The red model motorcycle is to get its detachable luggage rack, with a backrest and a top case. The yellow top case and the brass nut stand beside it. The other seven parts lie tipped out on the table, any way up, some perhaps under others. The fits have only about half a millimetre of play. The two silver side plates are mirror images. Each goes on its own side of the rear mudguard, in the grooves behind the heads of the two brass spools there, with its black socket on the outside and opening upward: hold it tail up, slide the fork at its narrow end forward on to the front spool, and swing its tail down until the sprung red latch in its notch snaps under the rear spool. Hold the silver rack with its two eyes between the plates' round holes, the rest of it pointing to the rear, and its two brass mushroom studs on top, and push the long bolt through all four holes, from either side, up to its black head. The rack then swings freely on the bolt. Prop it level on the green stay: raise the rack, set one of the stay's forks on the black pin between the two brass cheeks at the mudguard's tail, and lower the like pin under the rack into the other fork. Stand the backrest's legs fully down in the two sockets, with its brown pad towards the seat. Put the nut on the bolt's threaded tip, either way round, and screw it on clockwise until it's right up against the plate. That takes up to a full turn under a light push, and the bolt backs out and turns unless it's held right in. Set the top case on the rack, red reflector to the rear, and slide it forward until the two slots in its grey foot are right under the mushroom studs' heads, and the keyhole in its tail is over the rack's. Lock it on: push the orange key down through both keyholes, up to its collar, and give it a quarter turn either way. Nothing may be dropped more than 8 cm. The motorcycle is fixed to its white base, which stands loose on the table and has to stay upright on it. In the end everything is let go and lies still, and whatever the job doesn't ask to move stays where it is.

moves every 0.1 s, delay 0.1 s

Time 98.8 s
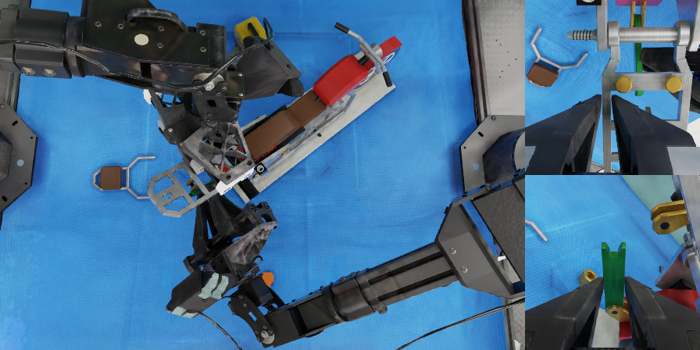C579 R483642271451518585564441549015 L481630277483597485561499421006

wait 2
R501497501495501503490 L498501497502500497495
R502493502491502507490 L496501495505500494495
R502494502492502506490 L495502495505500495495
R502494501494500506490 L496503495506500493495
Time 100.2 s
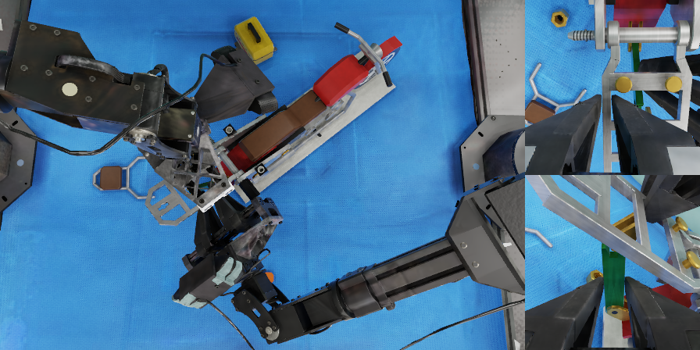C579 R484641272450521584571454554015 L480633276506600503561499421006

hold
hold
R502499501498499502490 L499500500
R502499501496499504490 L498501502
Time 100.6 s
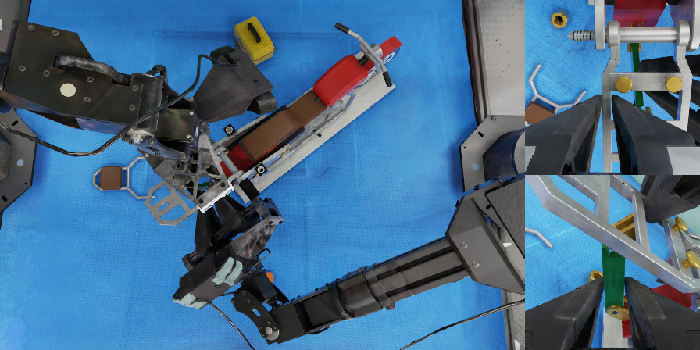C579 R484641272450521584571455554014 L480633276506600503561499421006

R502499501497500503490 L498501502
hold
hold
hold
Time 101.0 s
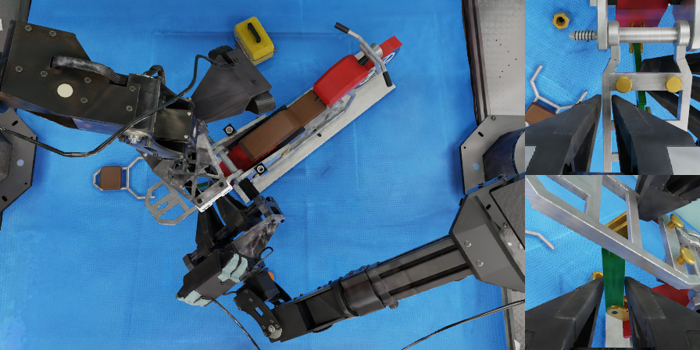C579 R484641273449521583572457555014 L480633276506600504561499421006

hold
hold
hold
hold
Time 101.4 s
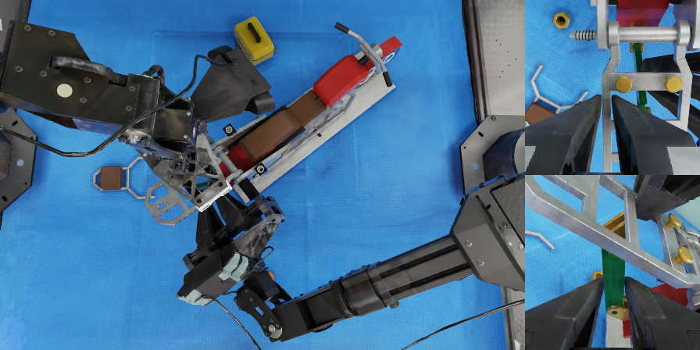C579 R484641273449522583572458555014 L480633276506600504561499421006

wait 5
L500501499501500499495
L500502497502500498495
L499503497503500497495
L499502497504500496495
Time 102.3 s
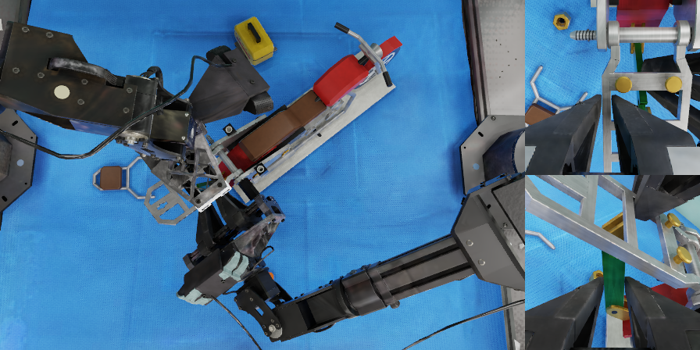C579 R485641273449522583572458555015 L480633276508600505562499421006

R499501500 L499503497504501495495
R498502499501500499490 L500503498504501495495
R499503498501500497490 L500504498505501495495
R499503498501500497490 L500504498505501495495
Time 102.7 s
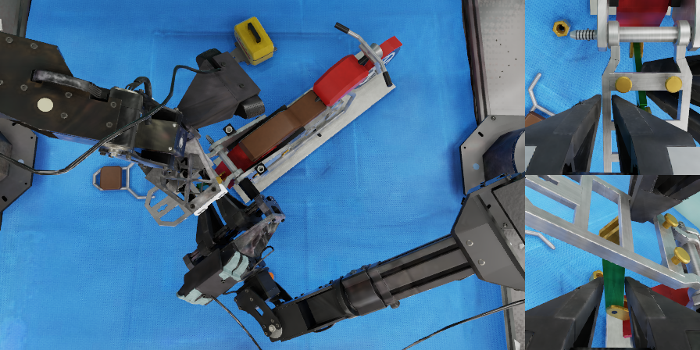C579 R484641273449522583572458555015 L480634276514599509562498421006

R500500500500500500490 L500500500500500500495
L500500500500500500495
hold
hold
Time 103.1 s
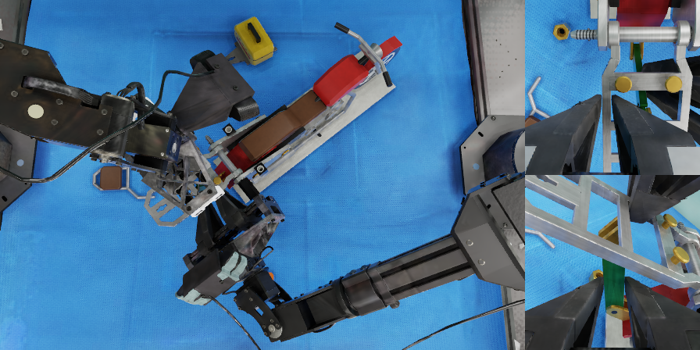C579 R484641273449523583571457555015 L480634276516598510562498422006

hold
R500501499501499498490 L501497501497500505495
R499501499503499496490 L501495501493500510495
R499501499503499496490 L502495501494499508495
R499501499502499498490 L501498501496499504495
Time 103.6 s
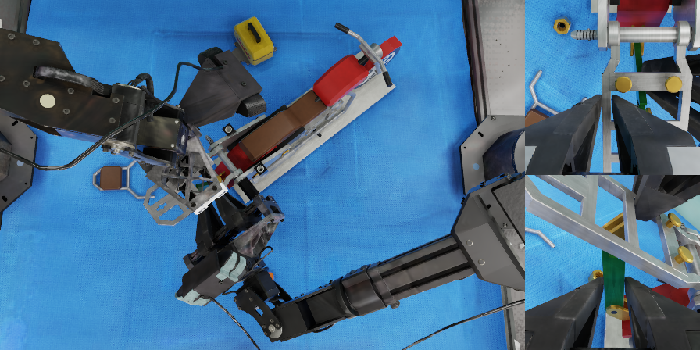C579 R484641273449523583570456556015 L480633276510599506562499421006

hold
hold
hold
hold
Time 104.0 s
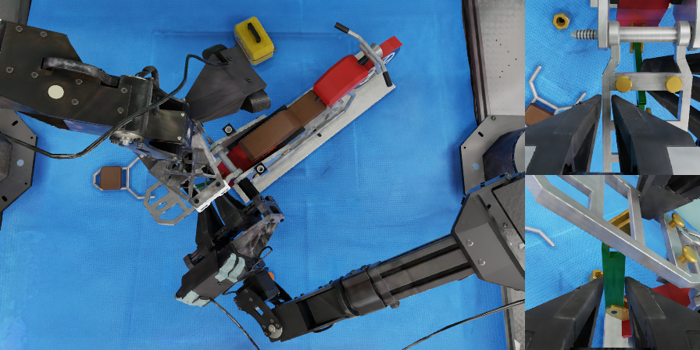C579 R484641273449523583570455556015 L480633276509600504562498422006

hold
R500500501500500501490 L501500500
hold
hold
hold
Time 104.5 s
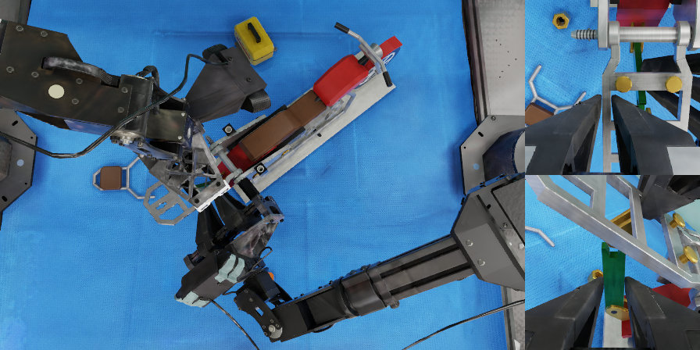C579 R484641272449522583570455555015 L480633276508600504562498422006

hold
hold
hold
hold
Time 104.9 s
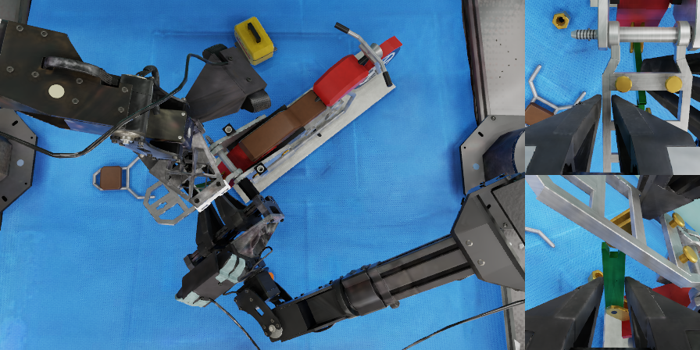C579 R484641272449522583570455555015 L480633276508600504562498422006

hold
hold
hold
hold
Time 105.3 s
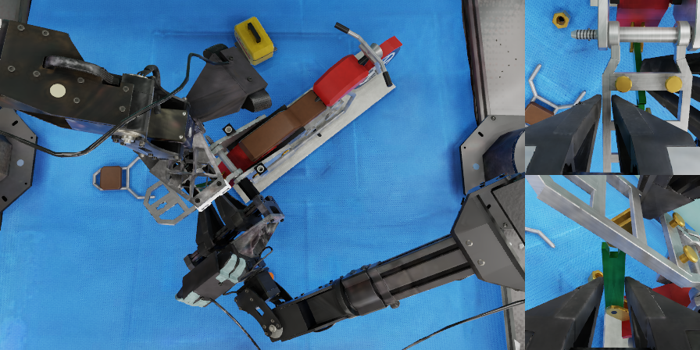C579 R484641272448522583570455555015 L480633276508600504563498422006

R501500500498500501490 L501500499
L502499499
hold
hold
hold
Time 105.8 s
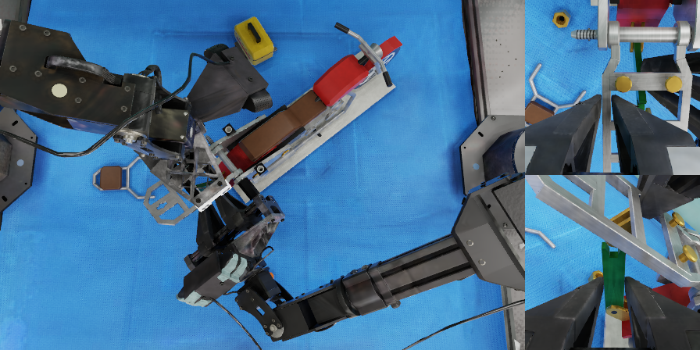C579 R484641272448522583570456556015 L480632276507600504563498422006

hold
hold
hold
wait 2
L499501499503501497495
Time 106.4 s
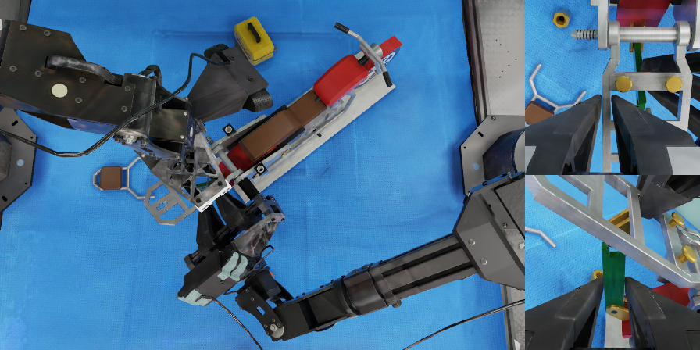C579 R484641273448523582570456556015 L480632276507600504563498422006

L497502499505501495495
L496502499505501494495
L496502499504501494495
R499501500 L496502499504501495495
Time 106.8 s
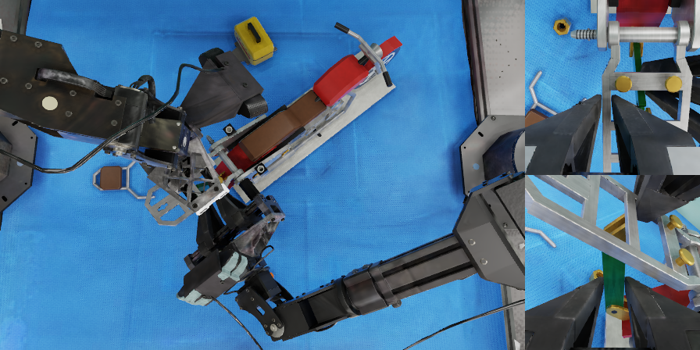C579 R484641273448523582570456556015 L480633276513599509562499422006

R498502499501500499490 L496502499504500495495
R498502499 L497502499504501495495
R499503498501501498490 L497503500505501494495
R499503499502501497490 L497503500505501494495
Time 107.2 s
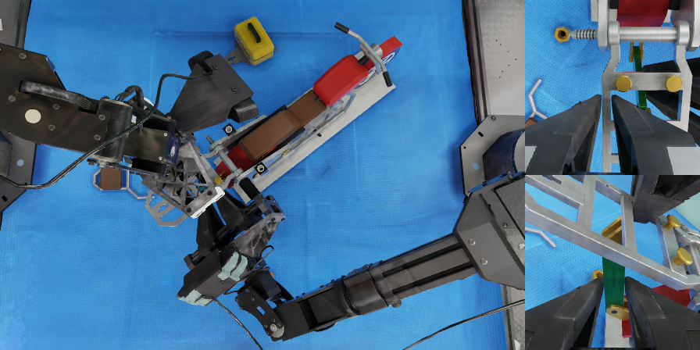C579 R484641273448523582570456556015 L480634276519597513562499422006

R498503498502500497490 L497504499505501494495
R499503496503500497490 L497505499505501494495
R500500500500500500490 L500500500500500500495
L500500500500500500495
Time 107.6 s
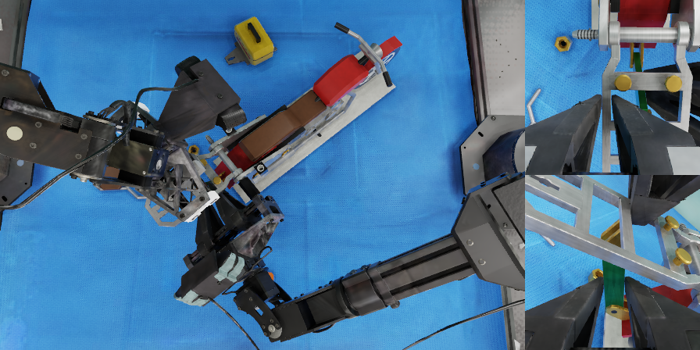C579 R484641272449523583570455556015 L480634276524596517563498422006

hold
hold
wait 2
R499501500501500499490 L501500501498500503495
R498503499502501498490 L503498503495500507495
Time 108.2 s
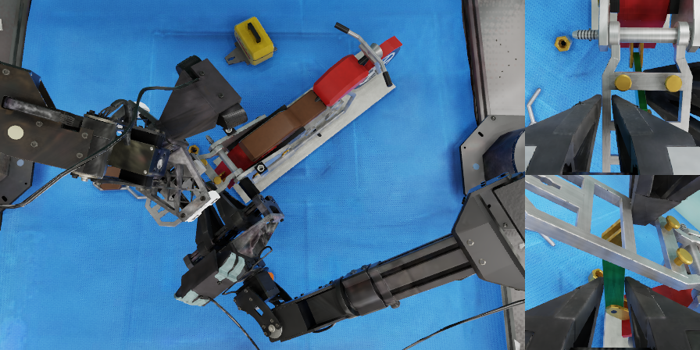C579 R484641273449523583570455556015 L480634276523596517563498422006

R498503499 L503498502495500506495
R499502499 L501497501494499507495
R500501500 L499496501494499507495
L500496500495499505495
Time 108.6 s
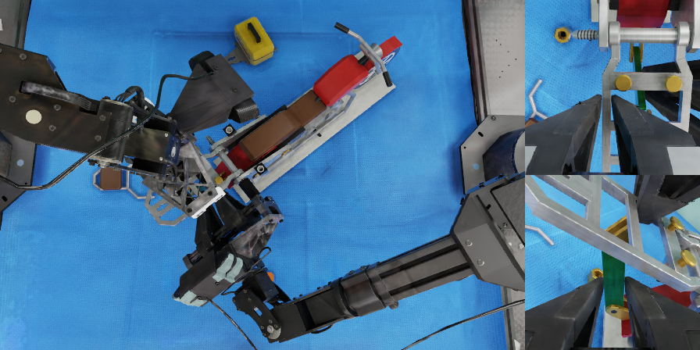C579 R484641272450523583570454555015 L480633276515598510563499422006

L500497501497499503495
hold
hold
hold
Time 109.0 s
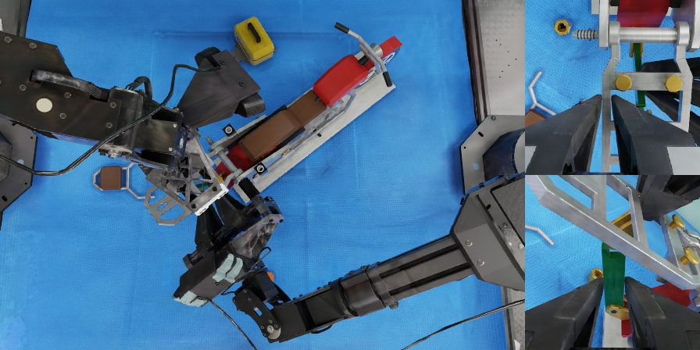C579 R484641272450523583570454555015 L480633276512599509563499422006

hold
hold
hold
hold
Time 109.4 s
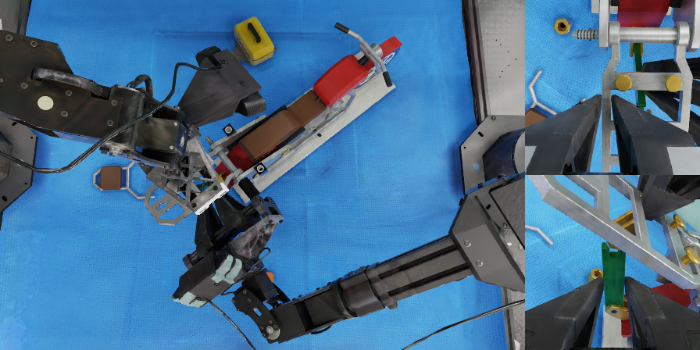C579 R484641272450523583570454555014 L480633276512599508563499422006

hold
R500500501499500502490
R501500502498500503490
R501500502498500503490
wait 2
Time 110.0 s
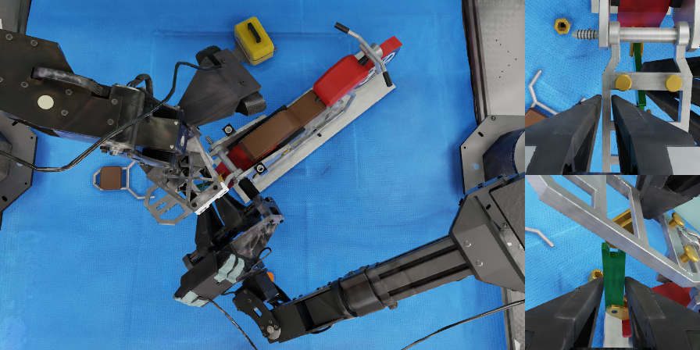C579 R484641272450522583571456555014 L480633276512599508563499423006

hold
L498501499503500497495
L497502498505501494495
L496502497506501493495
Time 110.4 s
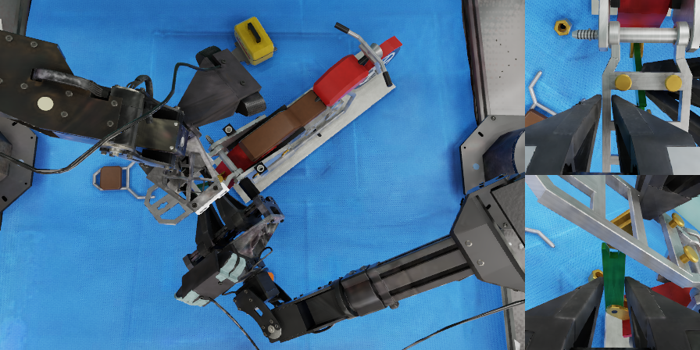C579 R484641272449523583571456555014 L480633276514598510563499422006

L496502498505501494495
R499502499 L496502498504501495495
R498502499501500499490 L496502498504501495495
R498503499501500498490 L496502498504501494495
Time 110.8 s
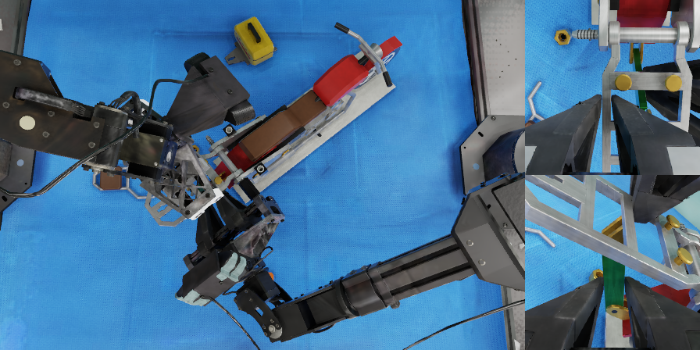C579 R484641272449523583571456556014 L480634276520597515563499422006

R499504499501500497490 L496502498505501494495
R499504498502500497490 L497502498505501493495
R499504499502501496490 L497503498505501494495
R500500500500500500490 L500500500500500500495
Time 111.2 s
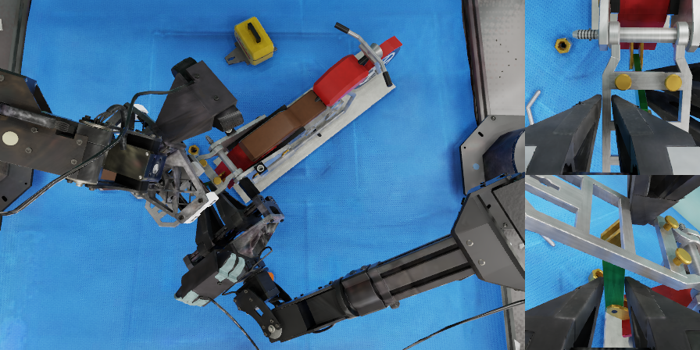C579 R484641272449523583570455555014 L480634276527594520563498423006

L500500500500500500495
hold
hold
hold
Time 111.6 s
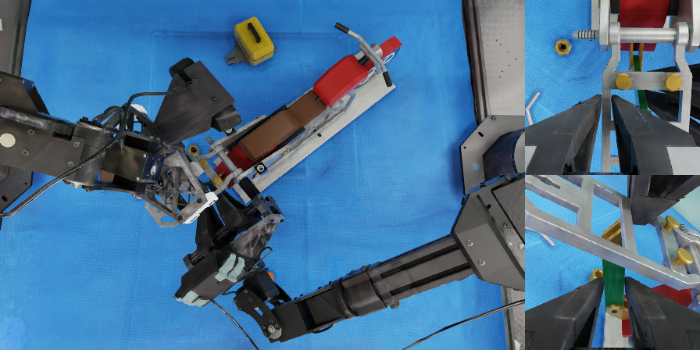C579 R484641272449523583570455555014 L480634276527594519563498423006

hold
R499502500501501498490 L501500501498500503495
R498504500501502496490 L503499503495500506495
R499502501501502497490 L502496502493499508495
R500501500500501499490 L500495500493499509495
L500497500495499506495
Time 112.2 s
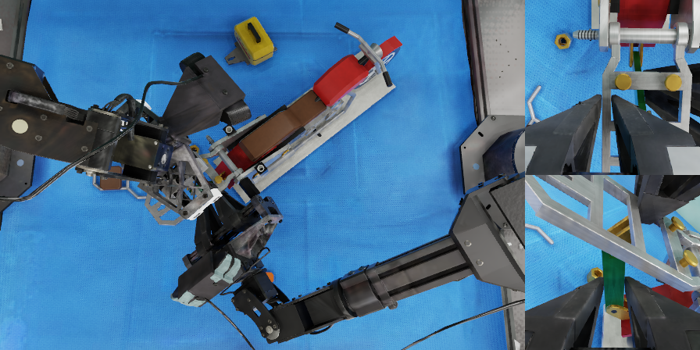C579 R484641272450524583569453555014 L480633277519597514563498423006

L500499501497499503495
hold
hold
hold
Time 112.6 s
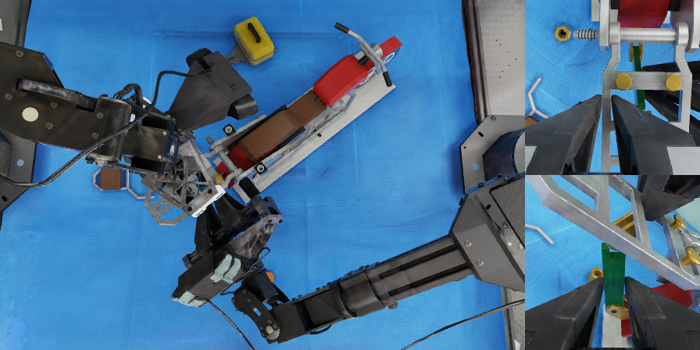C579 R484641272450524583569453555015 L480633276517598512564498423006

hold
hold
hold
hold
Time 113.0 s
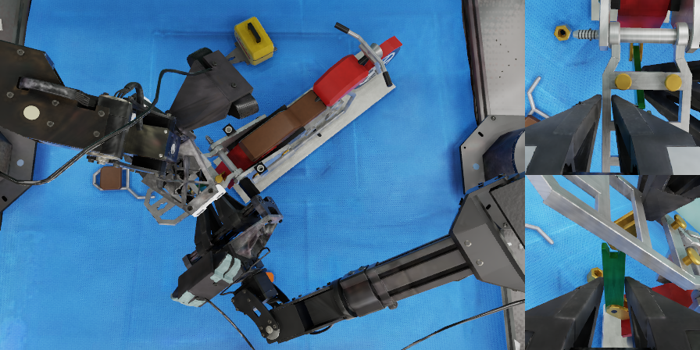C579 R484641272450524583569453555015 L480633276517598511564498423006

R500500501499501502490
R501499502497501504490
R501499502498501503490
hold
hold
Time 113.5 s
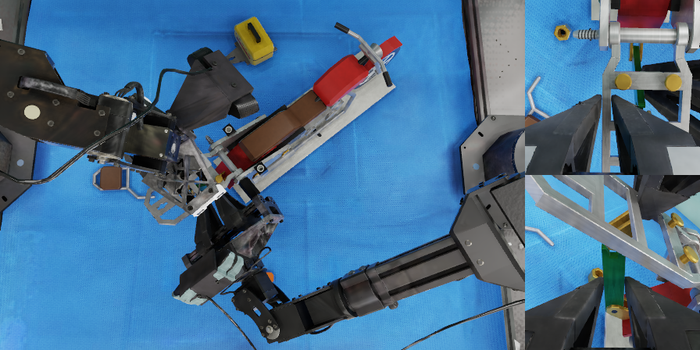C579 R484641273450524583571456555015 L480633276517598511564498423006

hold
L498501499502500498495
L497501497504501495495
L497501498505501494495
L497502497505501494495
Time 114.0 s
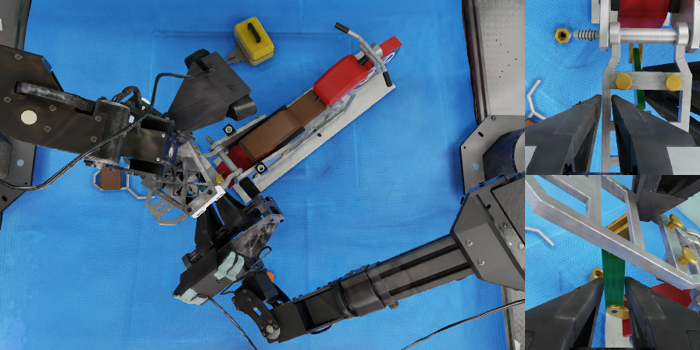C579 R484641273450524583571457555015 L480633277520597514564498423006

R499501500 L497501497505501495495
R498502499501499499490 L497502497504501495495
R499504499501500498490 L496502497504501494495
R499504499501500497490 L496502497504501494495
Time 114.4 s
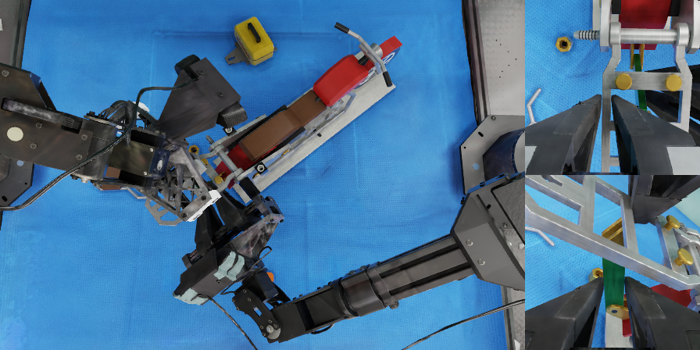C579 R484641273450524583571457555015 L480634277525595519564498423006

R499504498502500497490 L497503497505501494495
R498504499502500497490 L497503497505502494495
R500500500500500500490 L500500500500500500495
R500500500 L500500500500500500495
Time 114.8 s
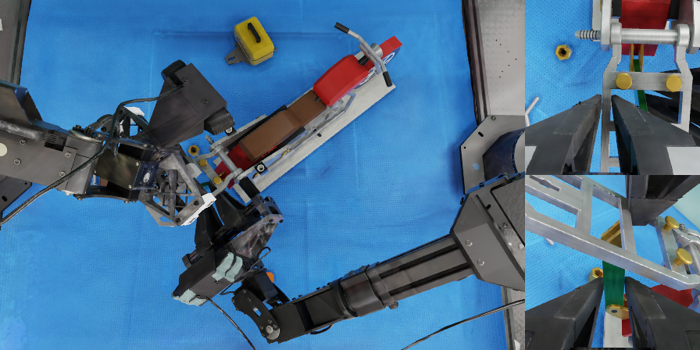C579 R484641273450524583571455555015 L480634277530593522564497424006

hold
hold
hold
R499502499501500498490 L499501499502500497495
R499504499502500497490 L499502499504500495495
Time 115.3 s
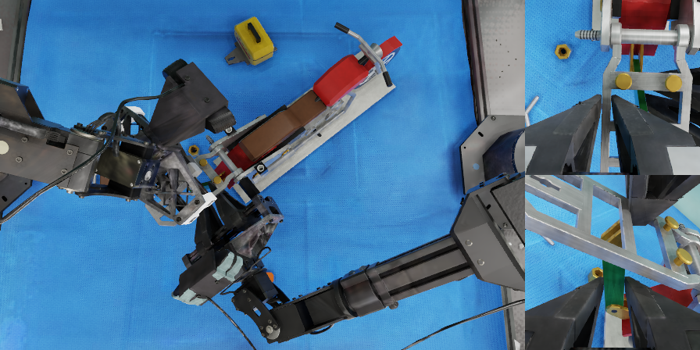C579 R484641273450524583571456555014 L480634277530593522565497424006

R500500500500500500490 L500500500500500500495
L500500500500500500495
hold
hold
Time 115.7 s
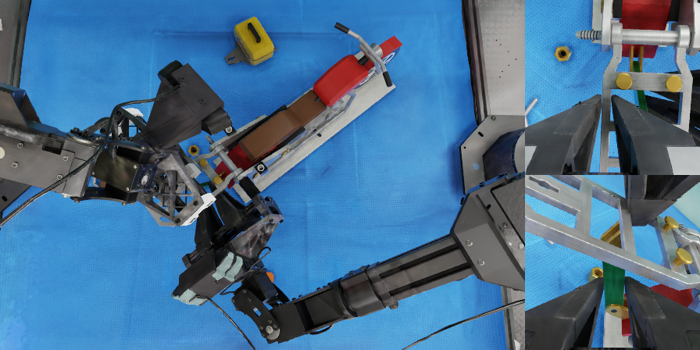C579 R484641273451524583571456555014 L480634277531592523565497424006

hold
R499502500501500498490 L501499501498500504495
R498504499502500496490 L503498503495500507495
R498504499501501497490 L503498502495499506495
R498502500 L501496501494499506495
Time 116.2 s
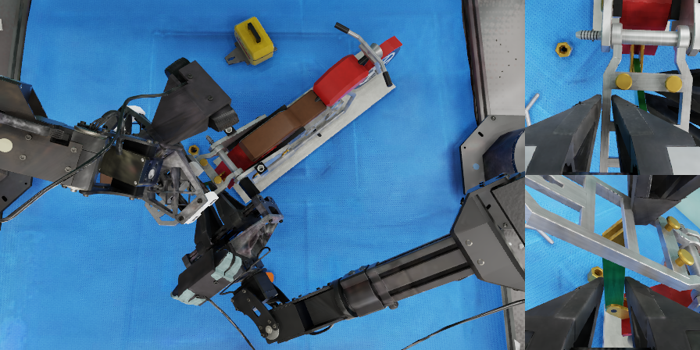C579 R484641272451525584570454555014 L480634277526594520565498424006

R499500500501500500490 L500495501493499508495
L500496501495499506495
L500498501497499503495
hold
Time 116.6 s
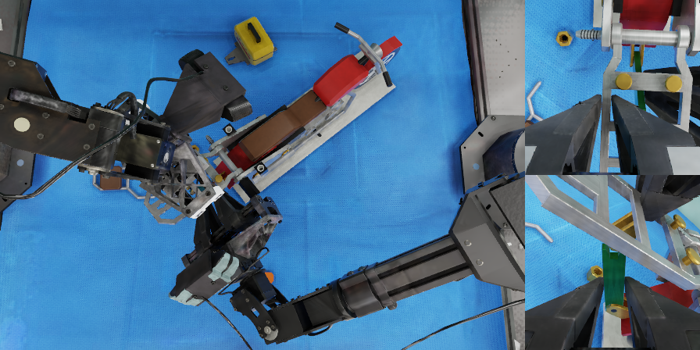C579 R484641272451525584570454555014 L480633277520597515566498425006

hold
hold
hold
L498500499501500499495
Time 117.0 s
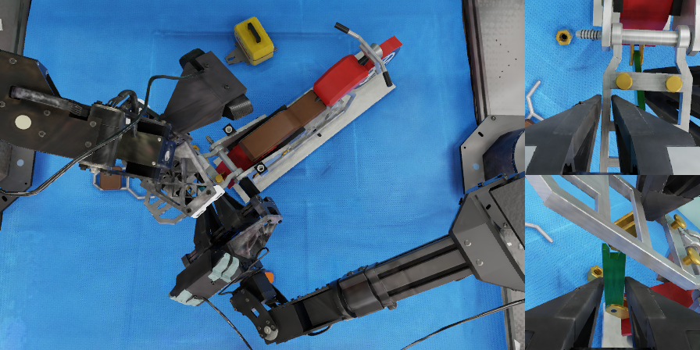C579 R484641272451525584570454554014 L480633277520597515566498425006

L497501498502501497495
R499502499 L497501497503501496495
R498503499501500498490 L497501498504501496495
R498503498 L497501498504502497495
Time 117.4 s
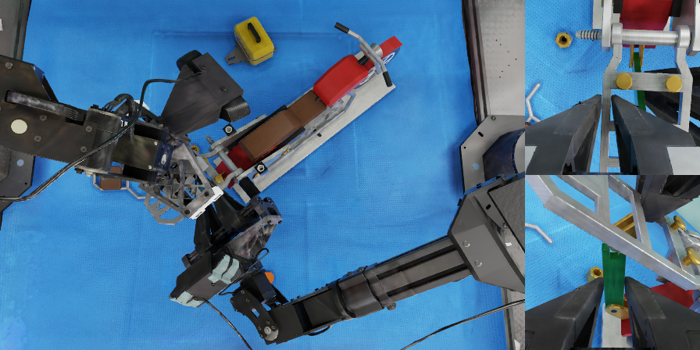C579 R484641272451524584569452554014 L480633277522596517566498425006

R498502498500500498490 L497501498504502498495
R499503498 L497504498504503499495
R499504499500500498490 L497506498505503500495
R499504497 L497506498505503500495
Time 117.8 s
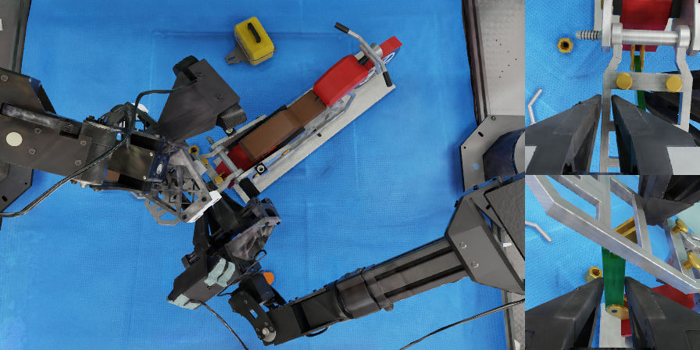C579 R484642272452524584568450553014 L480634277524595521564500423006

R500503494500500498490 L497506498505504500495
R500503495 L496505498504503499495
R500500500500500500490 L500500500500500500495
L500500500500500500495
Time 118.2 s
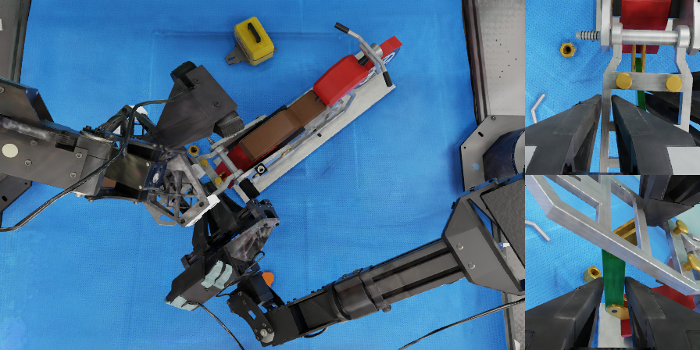C579 R484642272452523585568448552014 L480634277526594523564502423006

hold
hold
hold
R500500501498500502490
R501500502496500504490
